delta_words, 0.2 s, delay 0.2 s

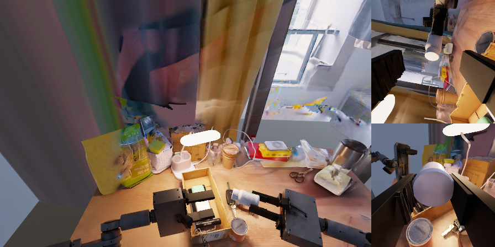R 217 513 314, -92 2 40, 40 -1 92, 39. L 75 514 306, 98 -5 18, 8 99 -15, 72. Base. Camera 688, 0 57 82, 100 0 0

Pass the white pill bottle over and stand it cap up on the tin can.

R left 1 near 1 tipleft 1 close 7 L right 22 away 7 tipaway 4 cw 4 tipleft 2 B500500500
